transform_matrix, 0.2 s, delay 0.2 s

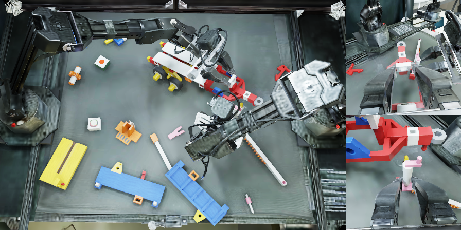R -15 -181 70, 63 -60 -50, -57 -79 22, 14. L 68 -158 158, -56 -77 -29, -81 59 0, 28. Camera -362 5 993, 35 0 -93, 1 -100 0
right matrix: 0.525 -0.570 0.632 -0.015 -0.141 -0.791 -0.595 -0.181 0.839 0.224 -0.496 0.070; gripper: 0.014
left matrix: -0.174 -0.809 -0.562 0.068 -0.238 0.588 -0.773 -0.158 0.956 -0.001 -0.295 0.158; gripper: 0.028

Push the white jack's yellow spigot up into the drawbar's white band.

right matrix: 0.532 -0.572 0.624 -0.013 -0.129 -0.783 -0.608 -0.187 0.837 0.243 -0.491 0.080; gripper: 0.000
left matrix: -0.143 -0.809 -0.570 0.070 -0.236 0.587 -0.774 -0.152 0.961 0.023 -0.275 0.157; gripper: 0.000
